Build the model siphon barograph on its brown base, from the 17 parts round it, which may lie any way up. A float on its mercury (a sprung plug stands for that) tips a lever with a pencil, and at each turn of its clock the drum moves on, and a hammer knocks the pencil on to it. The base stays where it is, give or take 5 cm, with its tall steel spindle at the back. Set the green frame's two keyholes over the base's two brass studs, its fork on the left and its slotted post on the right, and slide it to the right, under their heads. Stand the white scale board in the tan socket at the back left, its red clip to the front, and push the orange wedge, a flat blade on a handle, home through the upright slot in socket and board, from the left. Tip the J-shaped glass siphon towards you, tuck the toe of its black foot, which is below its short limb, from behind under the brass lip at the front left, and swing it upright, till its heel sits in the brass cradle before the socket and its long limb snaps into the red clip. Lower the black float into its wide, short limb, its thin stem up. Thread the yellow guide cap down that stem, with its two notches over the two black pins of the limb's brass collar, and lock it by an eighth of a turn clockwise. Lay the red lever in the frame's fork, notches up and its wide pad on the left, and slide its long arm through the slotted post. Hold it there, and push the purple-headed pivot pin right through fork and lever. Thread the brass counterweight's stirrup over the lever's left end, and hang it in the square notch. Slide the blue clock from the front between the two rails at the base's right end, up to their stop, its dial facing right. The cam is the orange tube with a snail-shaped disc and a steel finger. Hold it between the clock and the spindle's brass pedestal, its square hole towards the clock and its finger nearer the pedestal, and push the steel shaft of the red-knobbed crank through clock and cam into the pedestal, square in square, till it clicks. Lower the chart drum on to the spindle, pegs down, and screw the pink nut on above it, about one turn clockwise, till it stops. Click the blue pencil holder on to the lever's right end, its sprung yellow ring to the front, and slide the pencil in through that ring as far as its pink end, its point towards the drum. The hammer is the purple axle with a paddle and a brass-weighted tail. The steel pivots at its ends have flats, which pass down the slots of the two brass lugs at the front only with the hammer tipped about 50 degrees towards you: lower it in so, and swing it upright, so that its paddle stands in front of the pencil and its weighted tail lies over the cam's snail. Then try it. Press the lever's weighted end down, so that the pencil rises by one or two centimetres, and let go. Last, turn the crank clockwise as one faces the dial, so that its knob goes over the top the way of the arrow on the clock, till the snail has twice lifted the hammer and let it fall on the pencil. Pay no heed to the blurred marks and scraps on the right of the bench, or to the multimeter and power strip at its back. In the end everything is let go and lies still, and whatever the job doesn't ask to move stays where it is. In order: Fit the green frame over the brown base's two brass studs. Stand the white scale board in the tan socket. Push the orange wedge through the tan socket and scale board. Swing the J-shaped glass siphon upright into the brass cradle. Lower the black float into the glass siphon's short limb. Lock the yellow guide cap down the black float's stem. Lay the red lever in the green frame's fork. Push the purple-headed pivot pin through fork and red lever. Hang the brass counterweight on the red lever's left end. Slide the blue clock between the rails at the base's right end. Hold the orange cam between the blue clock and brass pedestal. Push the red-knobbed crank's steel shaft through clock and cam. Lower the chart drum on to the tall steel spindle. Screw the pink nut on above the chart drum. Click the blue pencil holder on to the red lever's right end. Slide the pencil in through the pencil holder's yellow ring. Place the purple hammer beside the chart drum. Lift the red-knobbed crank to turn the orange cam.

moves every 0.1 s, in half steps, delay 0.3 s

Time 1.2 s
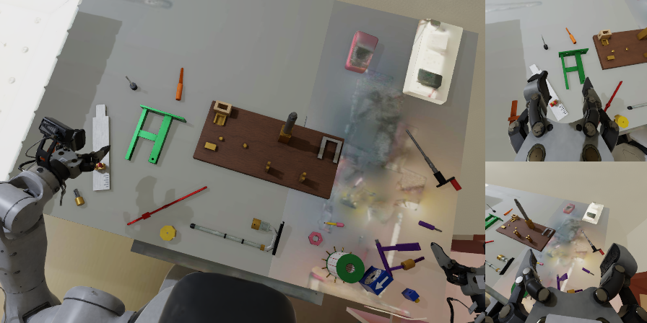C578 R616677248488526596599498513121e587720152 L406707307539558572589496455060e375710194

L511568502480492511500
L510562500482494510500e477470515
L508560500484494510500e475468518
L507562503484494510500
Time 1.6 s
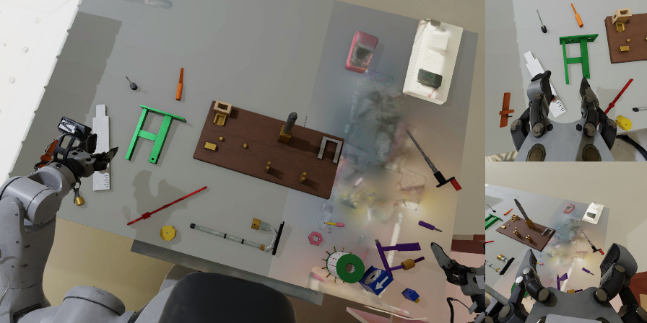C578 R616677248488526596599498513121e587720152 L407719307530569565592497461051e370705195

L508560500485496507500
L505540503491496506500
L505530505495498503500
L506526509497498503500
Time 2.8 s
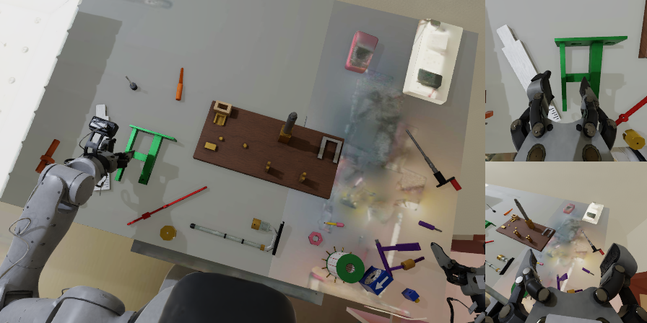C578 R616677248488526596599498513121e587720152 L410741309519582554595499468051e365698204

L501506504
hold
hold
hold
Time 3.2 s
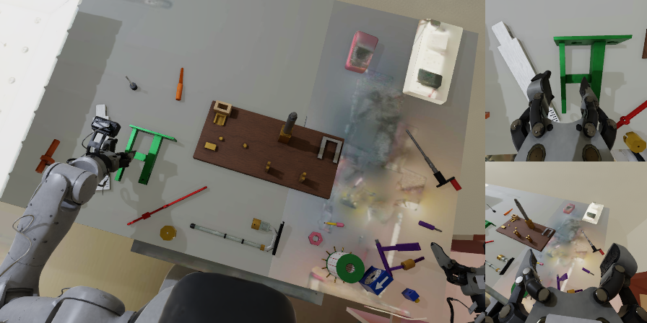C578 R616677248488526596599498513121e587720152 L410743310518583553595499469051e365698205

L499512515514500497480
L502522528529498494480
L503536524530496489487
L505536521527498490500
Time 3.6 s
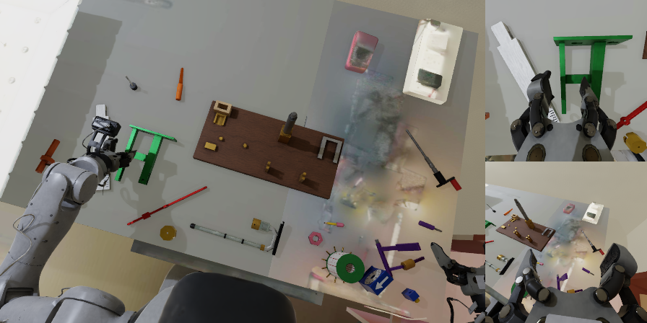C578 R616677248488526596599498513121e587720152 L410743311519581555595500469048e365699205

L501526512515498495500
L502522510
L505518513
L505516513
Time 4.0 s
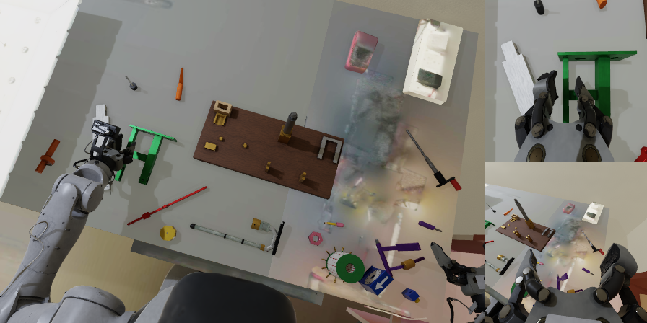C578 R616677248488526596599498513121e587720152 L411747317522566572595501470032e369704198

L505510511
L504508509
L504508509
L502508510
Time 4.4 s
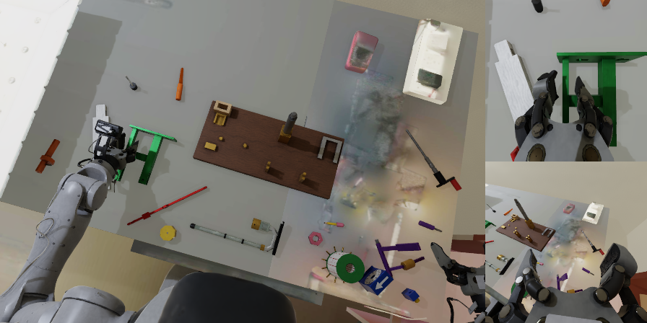C578 R616677248488526596599498513121e587720152 L412751320522566572596501471032e370706200

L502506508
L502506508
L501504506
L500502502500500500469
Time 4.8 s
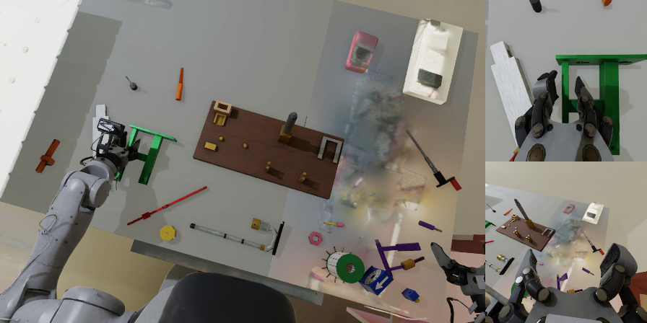C578 R616677248488526596599498513121e587720152 L412753321522566572596501471032e371707201

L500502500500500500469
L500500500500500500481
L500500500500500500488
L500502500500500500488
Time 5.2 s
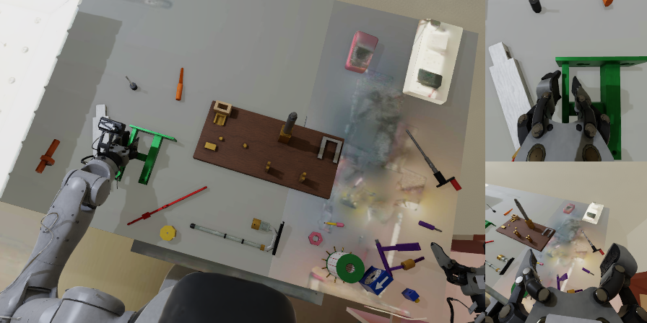C578 R616677248488526596599498513121e587720152 L412753322522566572596501471016e371707202

L500502500498500500488
hold
hold
hold
hold
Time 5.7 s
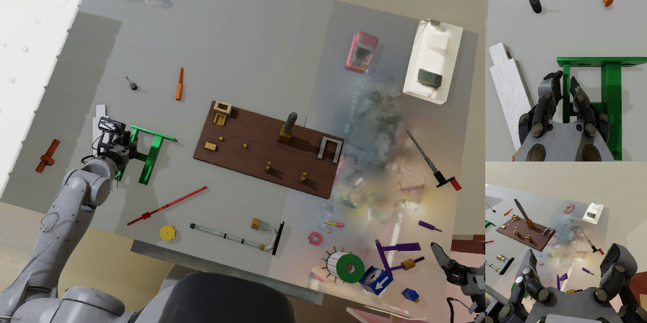C578 R616677248488526596599498513121e587720152 L412753323522566572596501471013e371707203

L502474500500502500490
L502446500500504502490
L515428503507514513490
L528424504513522522490
L537434500512526526490
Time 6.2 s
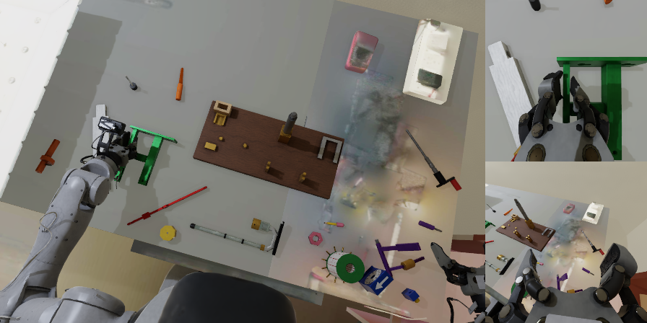C578 R616677248488526596599498513121e587720152 L412752322522567570595501470013e370706203

L539438500512528526490
L541442501512528526490
L543448501512528526490
L543450501512528526490
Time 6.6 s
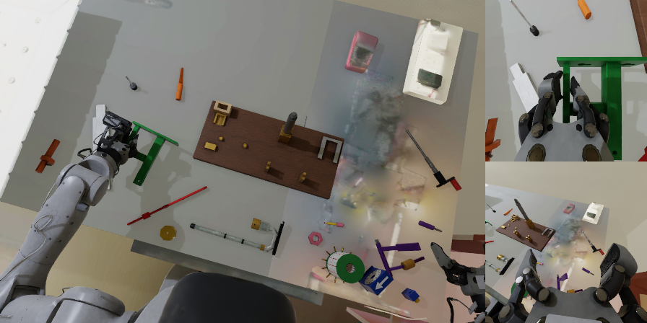C578 R616677248488526596599498513121e587720152 L417739321522567571588517456013e366700207

L543452499512528526490
L543456499512528526490
L545460498510528527490
L545462498510528527490
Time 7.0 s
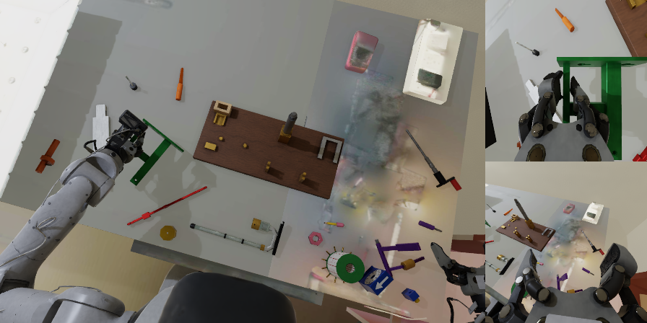C578 R616677248488526596599498513121e587720152 L425731321523567571573536442013e363692214

L547462500512528526490
L547466500512528526490
L547468500512528526490
L547468500512526526490
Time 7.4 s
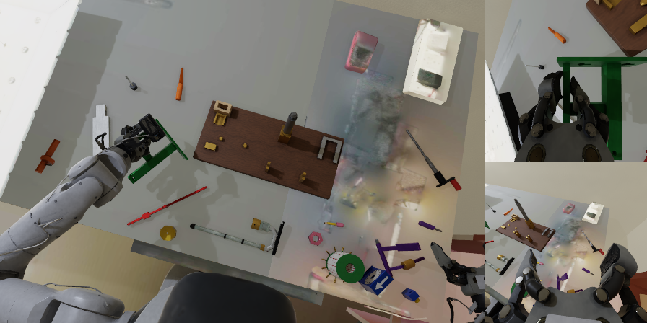C578 R616677248488526596599498513121e587720152 L433724320524568570552551432013e361684222

L551468499511526524490
L555470498511528522490
L553472499511528522490
L551476499511528524490
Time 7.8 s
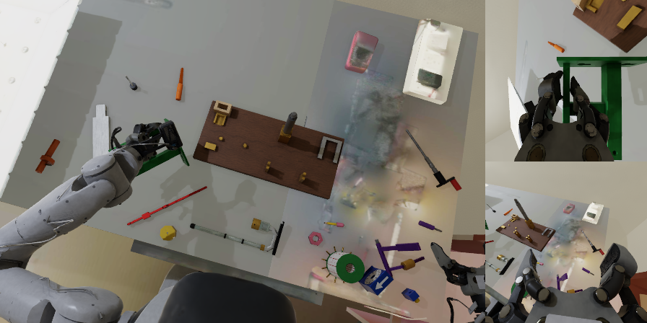C578 R616677248488526596599498513121e587720152 L441720319523568569526564428013e363684229

L551478499511528524490
L553480499511528522490
L551480499511526522490
L549482500511526524490
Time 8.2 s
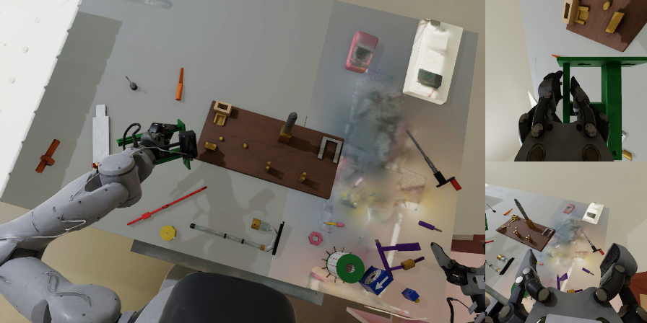C578 R616677248488526596599498513121e587720152 L451717319524569568499571429013e369689236

L551484499511526524490
L551486499511526524490e526484543
L551486499509526525490e524472544
L547486500510528527490
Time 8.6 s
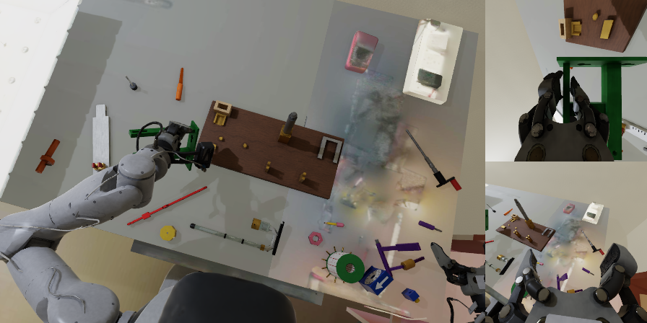C578 R616677248488526596599498513121e587720152 L460715318525569568472572437013e375692244

L549486500511528524490
L551490497511526524490
L551492497509526525490e523436548
L549492500512528526490e522414553
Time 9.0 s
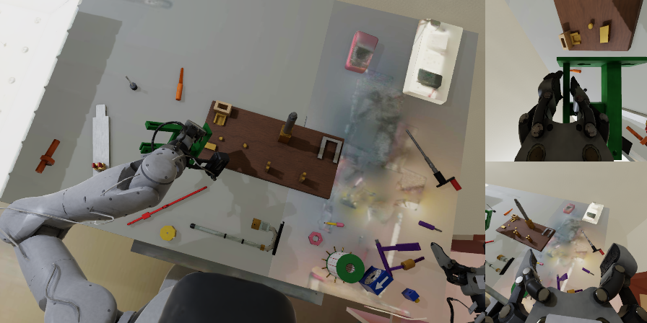C578 R616677248488526596599498513121e587720152 L469714317525570567447568449013e381689252

L546490504514526528490
L546496502512526528490
L551498499512528526490
L549500502512526526490
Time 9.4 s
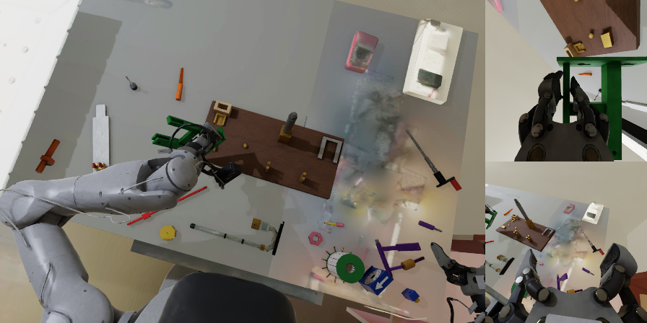C578 R616677248488526596599498513121e587720152 L479715316525570567427559465013e387679261

L549504502512526528490e558416530
L549508500512528528490e563422525
L548512502512528528490
L548518502512526526490
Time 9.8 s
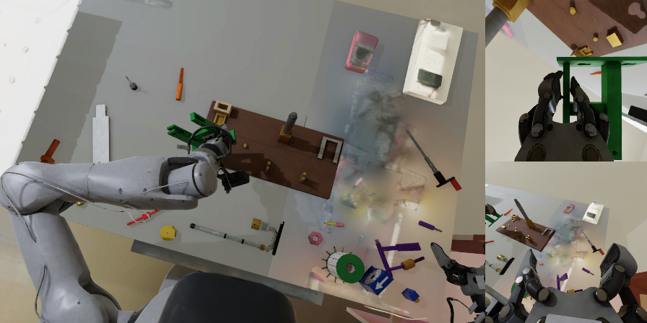C578 R616677248488526596599498513121e587720152 L489717315524571566412545483013e396664269

L549524500512526526490
L547530498512528526490e578454510
L547532498512528528490e581456505
L541530501512524526490
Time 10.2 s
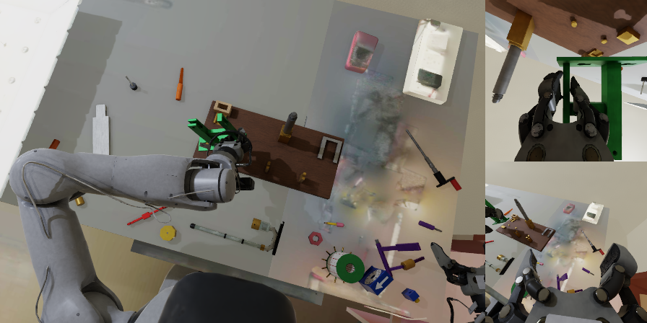C578 R616677248488526596599498513121e587720152 L498721315523571566404527504013e409652273

L537528502509520521490
L529526502508516517490e564470492
L517512502506510509490e549462489
L507508503503504505490
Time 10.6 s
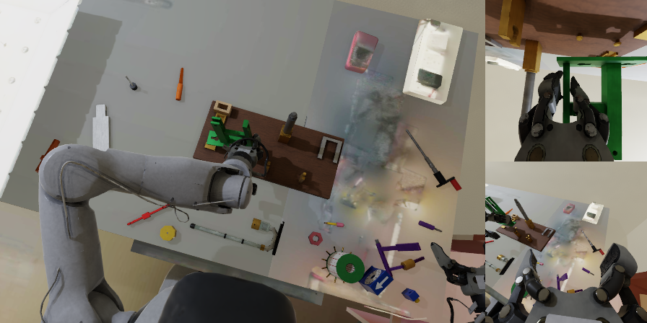C578 R616677248488526596599498513121e587720152 L507729314522571566403509523013e423646274

L503512503
L504516499502502502490
L504514499e532474489
L504510501e540464485
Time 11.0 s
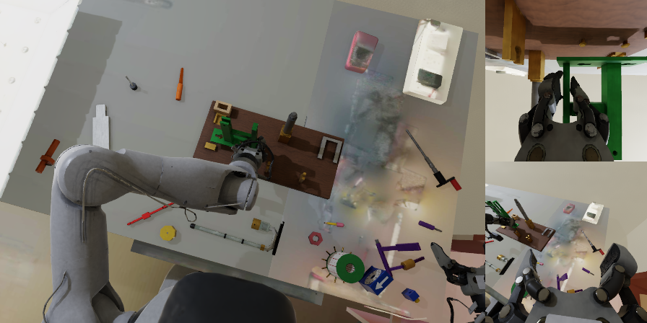C578 R616677248488526596599498513121e587720152 L509733314522571567404503528013e432641273

L502502508505504503490
L502502508
L504506501e527484490
L506506501e532480487
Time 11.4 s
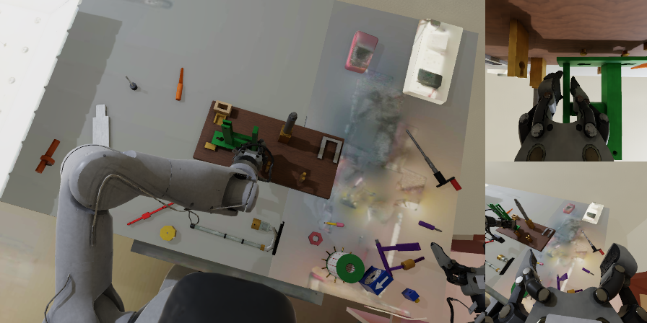C578 R616677248488526596599498513121e587720152 L510737314522571566404502529013e437639272

L503500503
L501494506
L502496502
L504496501
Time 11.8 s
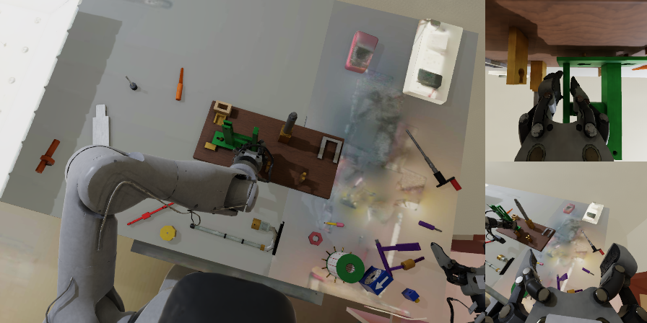C578 R616677248488526596599498513121e587720152 L510739314522571566405502530013e441637270

L504496501
L504496501
L504496501
L504496501
L502496502
L502496502
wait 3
L498498502501502504490
L495498503501500506490
L494506501
L496516499e521494491
L496516499e525490491
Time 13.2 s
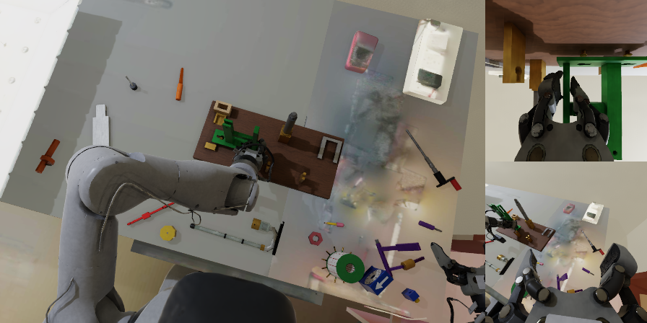C578 R616677248488526596599498513121e587720152 L510738315522571567405500530013e442636270

L496508501
L497504505
L498508500
L496510499
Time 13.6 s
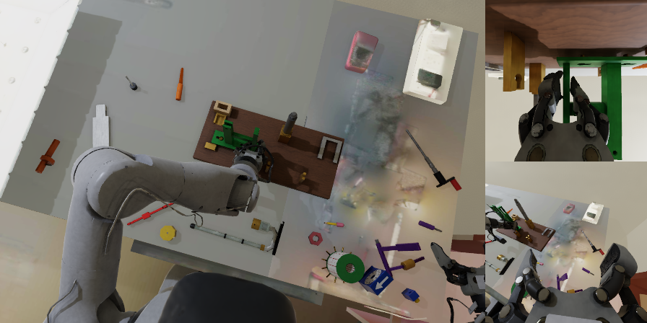C578 R616677248488526596599498513121e587720152 L509740314521571567405499530013e445635269

L498510498e513496495
L498510498e515494493
L498512498
L498512500
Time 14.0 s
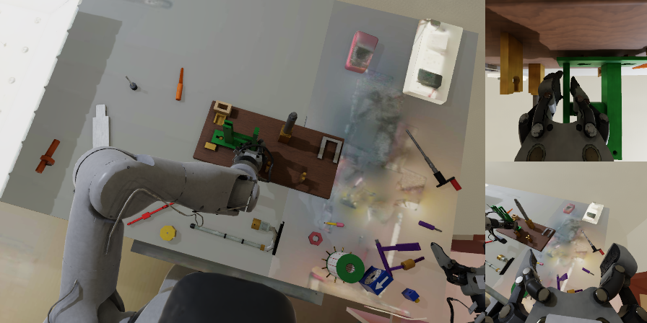C578 R616677248488526596599498513121e587720152 L509741315520571568405499530013e446635268

L498510500
L498506498
L498504498
hold
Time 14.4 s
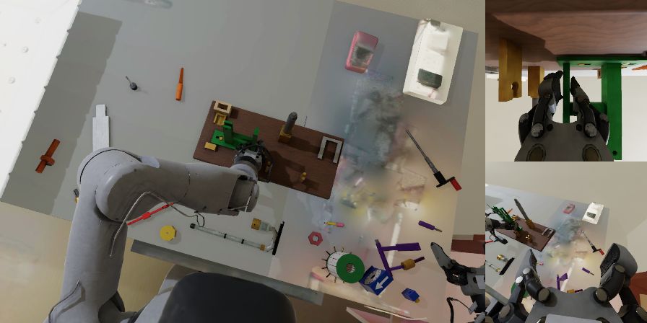C578 R616677248488526596599498513121e587720152 L509742315520571568405499530013e447635268

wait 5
L500500500500500500514
L500500500500500500514
L500500500500500500511
hold
hold
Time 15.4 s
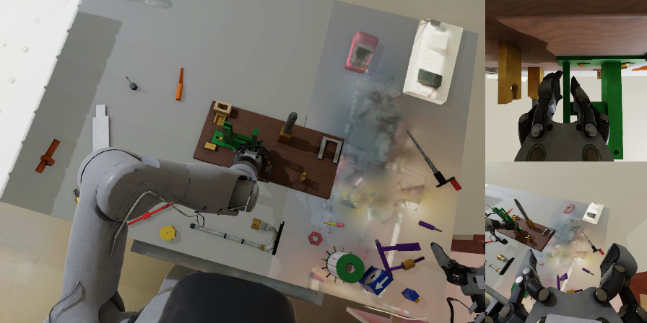C578 R616677248488526596599498513121e587720152 L509743315520571568405499530019e448636268

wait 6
L494482481
L488462462
L466464466500502500516
L445474481500502500516
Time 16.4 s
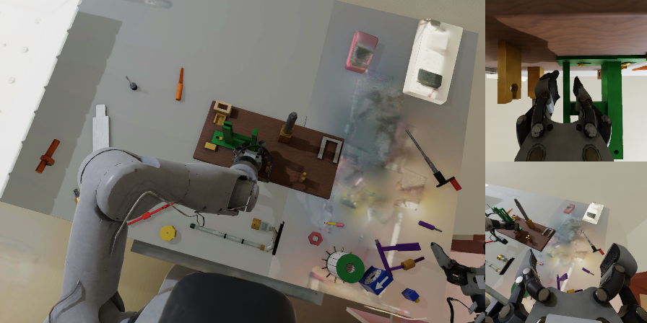C578 R616677248488526596599498513121e587720152 L509742314520571568405499530025e447635268

L441482490500498500510
L440494505
L443504512
L446510514
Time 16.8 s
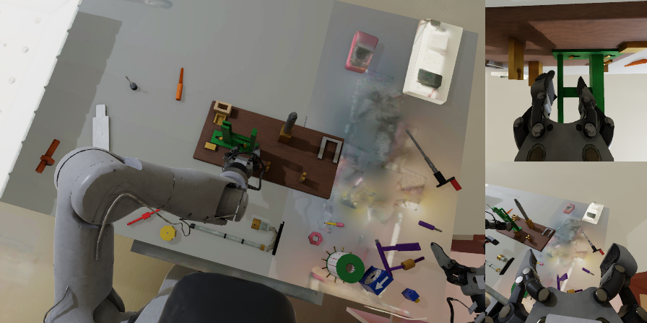C578 R616677248488526596599498513121e587720152 L501736309521571568405499531040e441629266

L457508507
L470506504
L486510509
L497514513
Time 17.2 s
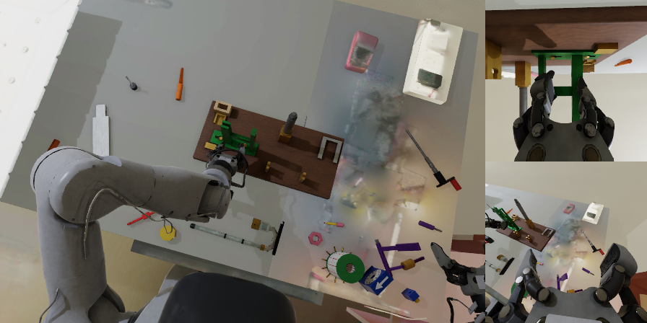C578 R616677248488526596599498513121e587720152 L491736311521570568405499530040e434627266

L499514513
L498514511
L498512509
L497512507
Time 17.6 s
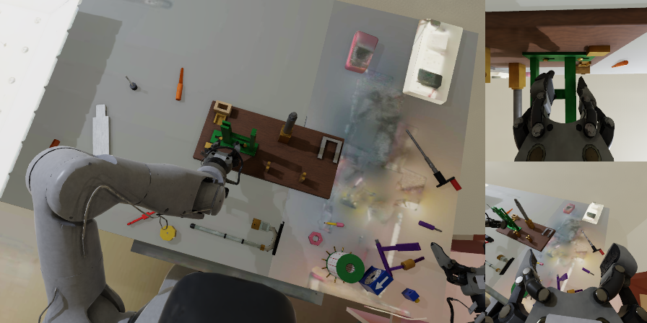C578 R616677248488526596599498513121e587720152 L489738313520570568405499530040e432627267

L499510506
L499510506
L499508506
L499506504
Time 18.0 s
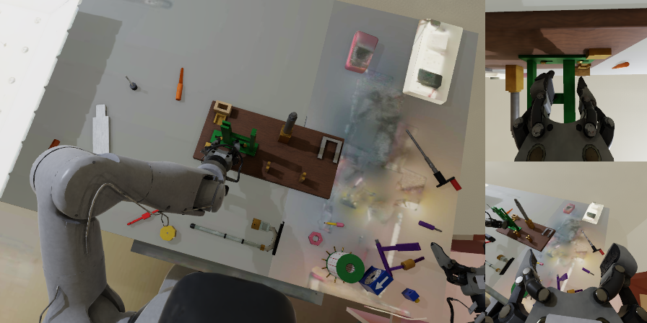C578 R616677248488526596599498513121e587720152 L489740315520570568404499530040e433629268

hold
hold
hold
L500512510
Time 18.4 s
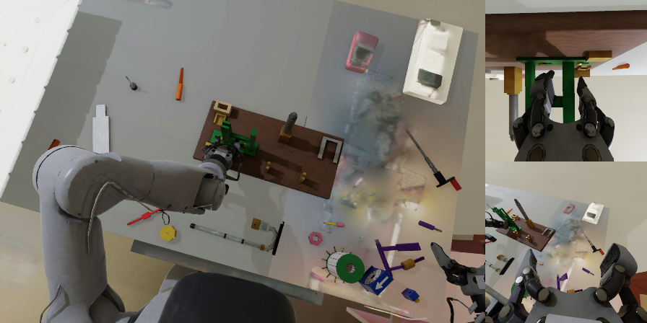C578 R616677248488526596599498513121e587720152 L488741316520570568404499530040e433630268

L502522518
L501526522
L500526518
L498518511
L504508501498500500494
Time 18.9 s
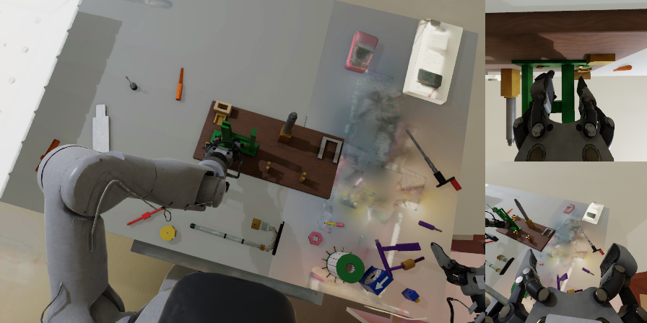C578 R616677248488526596599498513121e587720152 L489743319520570568405499530040e434632269

L509502496498500500494
L515500495
L519500492
L515500493
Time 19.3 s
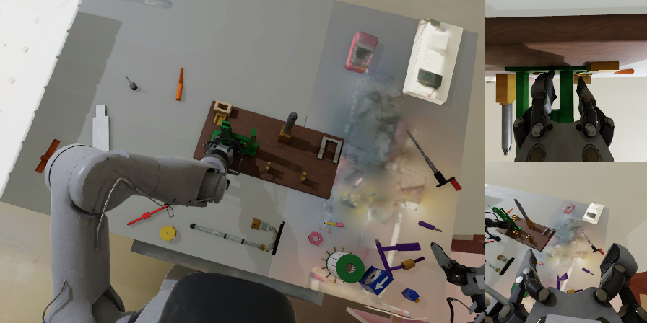C578 R616677248488526596599498513121e587720152 L489746321520571568405499530038e436634270

L517500492
L515500495
L517500492
L517500492
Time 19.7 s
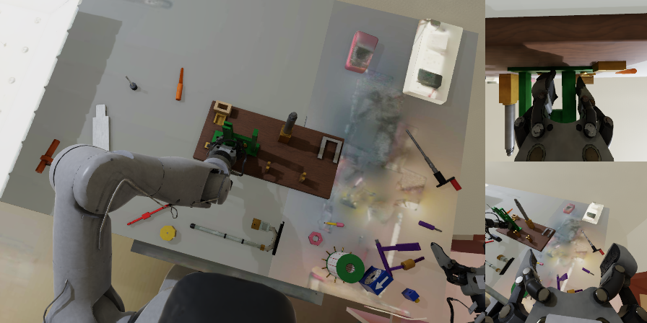C578 R616677248488526596599498513121e587720152 L491746320519571568404498529035e437635270

L515498493
L511498495
L509500496
L507500496
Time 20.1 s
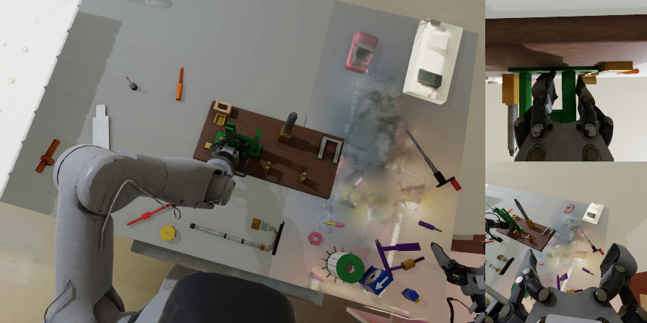C578 R616677248488526596599498513121e587720152 L493746319520571568404498529035e438635270

L505500497
L505500497
L505500497
L503500497
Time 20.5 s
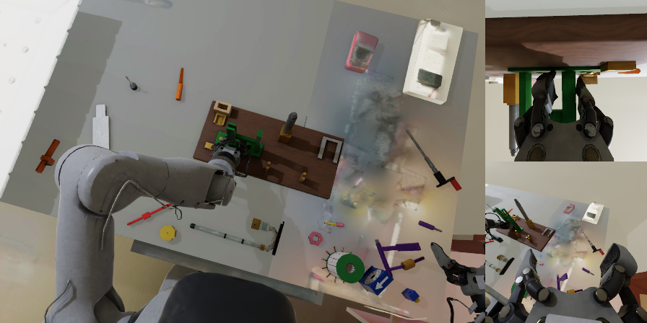C578 R616677248488526596599498513121e587720152 L494746319520571568404498529035e439635270

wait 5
L494480481
L486462464
L462464467496498499514
L438474479494494499514
L430484489493492504510
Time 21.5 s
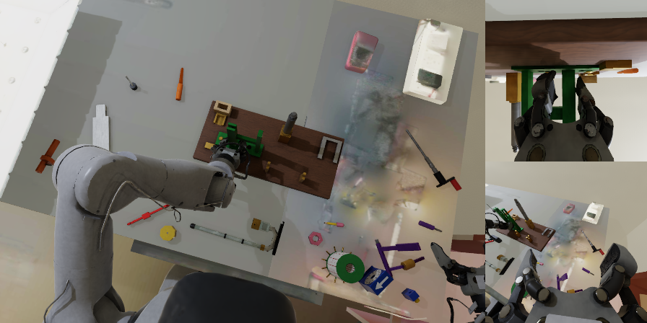C578 R616677248488526596599498513121e587720152 L493744316520571567404499530036e437634269

L428490491491494504518
L423492494490492502516e436480487
L415494496490490502510e432484486
L446498497495494503500
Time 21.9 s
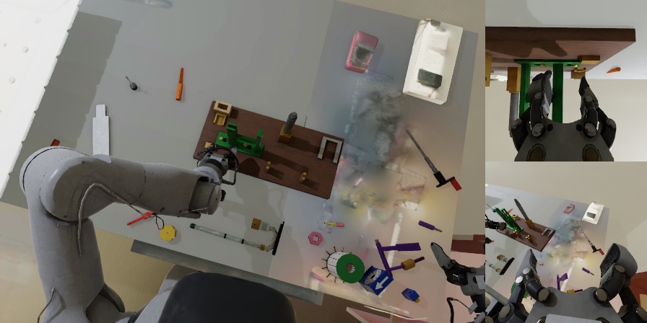C578 R616677248488526596599498513121e587720152 L484740311519575564404501527052e429627267

L444498498495494503508
L429498495490492502508
L413496496488488503505
L417496496488490503500
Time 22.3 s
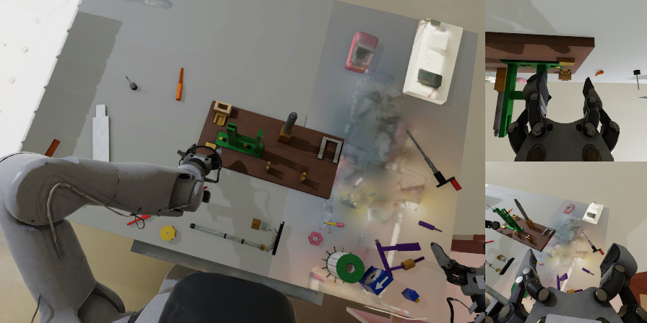C578 R616677248488526596599498513121e587720152 L472739309516578560403502524065e418623264

L417496496488490503500
L415498496488488503500
L415498496488488503500
L415498494486490503500e450490466
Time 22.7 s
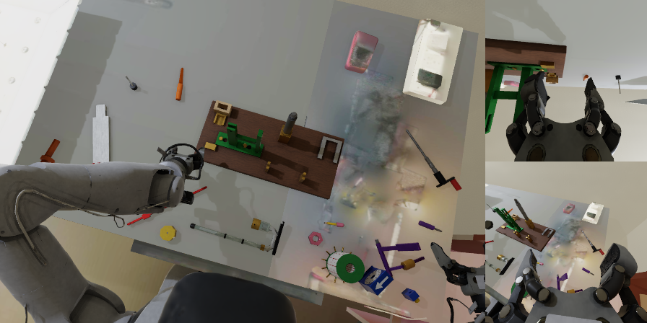C578 R616677248488526596599498513121e587720152 L458738307512583554402503518071e409619259

L417498496486490503500e452492466
L418498497488488503500
L416496498488488503500
L415498496488488503500
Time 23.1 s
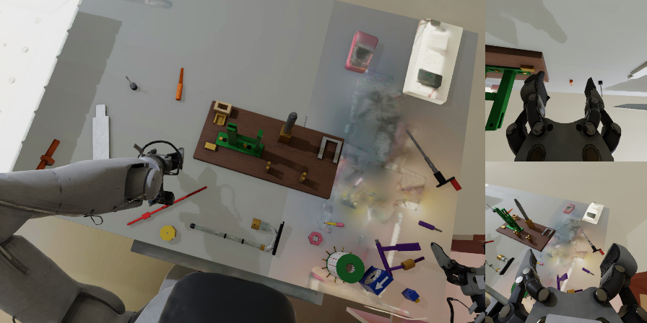C578 R616677248488526596599498513121e587720152 L443738305508589546401503513071e400616252

L416498498488488503500
L417498496488488503500
L416498498489488505500
L415500496488488503500
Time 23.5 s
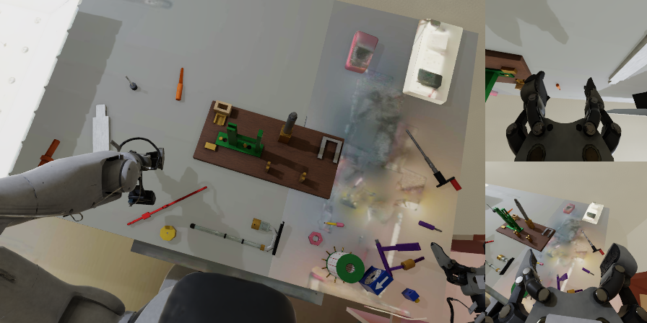C578 R616677248488526596599498513121e587720152 L428738304505593537400503506071e394614246

L415500496488490503500
L415500494488490503500
L444500498495492503500
L444502498497492503500
